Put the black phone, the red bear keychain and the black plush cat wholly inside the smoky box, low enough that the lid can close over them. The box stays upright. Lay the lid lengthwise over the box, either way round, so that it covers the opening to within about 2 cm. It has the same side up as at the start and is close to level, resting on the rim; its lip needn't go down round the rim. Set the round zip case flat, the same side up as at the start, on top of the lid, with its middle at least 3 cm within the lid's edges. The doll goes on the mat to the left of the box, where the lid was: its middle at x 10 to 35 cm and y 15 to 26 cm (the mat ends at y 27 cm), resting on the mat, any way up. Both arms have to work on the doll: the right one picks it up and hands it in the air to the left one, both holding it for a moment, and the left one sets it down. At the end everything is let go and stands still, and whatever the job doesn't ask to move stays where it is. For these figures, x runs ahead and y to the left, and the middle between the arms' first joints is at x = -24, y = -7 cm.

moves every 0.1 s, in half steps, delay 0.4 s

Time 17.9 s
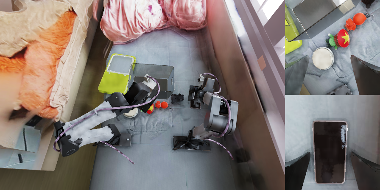C562 R587737367509582556599500484085 L496691343535569563578516439087

R500508492
R500508492
R500508492
R500508492
R500508492495502503464
R500510492493502502464
R498510493493502502479
R495508494495502503484
R497506497495502503484
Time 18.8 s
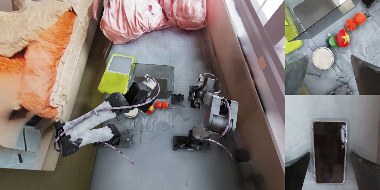C562 R587737367509582556599500484078 L496691343535569563578516439087

R497506497495502503484
R497488497
R497468497
R482436511
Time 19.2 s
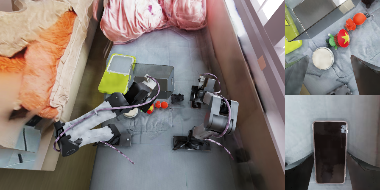C562 R588737367509582556599500484066 L496691343535569563578516439087

R469404534504500501490
R452378569511500499490
R466386584522500496490
R461376595526502495490
R448376582519504499490
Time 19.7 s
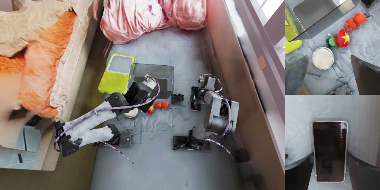C562 R586736361507589546599501484066 L496691343535569563578516439087

R430364594517502499490
R450392581521504500490
R450396577519504499490
R444392569513504500490
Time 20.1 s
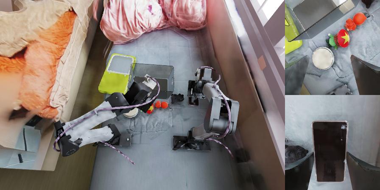C562 R579725367505590543599501486066 L496691343535569563578516439087

R426370586516502501490
R444390575523504501490
R445390571521504500490
R437388564515504500490
